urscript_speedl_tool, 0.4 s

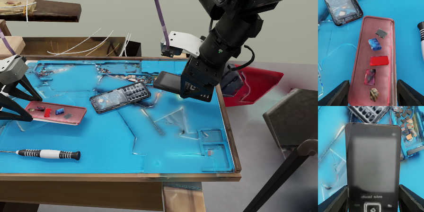R 70 361 383, -37 92 12, 33 1 95, 53. L -265 387 336, 74 68 -6, 1 -9 -100, 52. Camera 429, 1 75 66, 100 -2 0

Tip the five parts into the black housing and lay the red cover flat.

speedl(in_tool([0.000, 0.000, 0.000, 0.00, 0.00, 0.00]), a=5) # right
rq_move(126) # right
speedl(in_tool([0.045, -0.099, 0.052, 0.01, -0.09, 0.11]), a=5) # left
rq_move(126) # left
